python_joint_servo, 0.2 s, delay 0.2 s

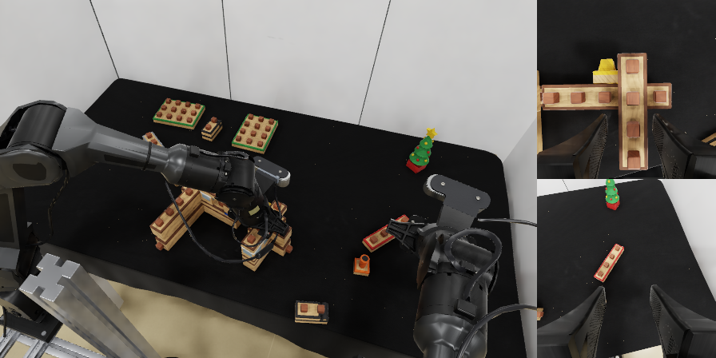R joints -7 48 -31 -2 36 2, 233 -345 225, 66 -11 -74, -16 -99 0, 47. L joints -65 114 -81 20 52 -59, 239 -48 108, 27 -6 -96, -25 -97 -1, 48. Camera -133 -193 736, 60 20 -77, 32 -95 0
right.servo_j([-0.120, 0.835, -0.549, -0.036, 0.624, 0.037])
right.gripper.move(0.047)
left.servo_j([-1.128, 1.992, -1.415, 0.341, 0.901, -1.035])
left.gripper.move(0.048)

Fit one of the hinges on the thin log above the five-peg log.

right.servo_j([0.040, 0.862, -0.522, -0.086, 0.645, 0.173])
right.gripper.move(0.048)
left.servo_j([-1.139, 1.945, -1.459, 0.305, 1.001, -1.008])
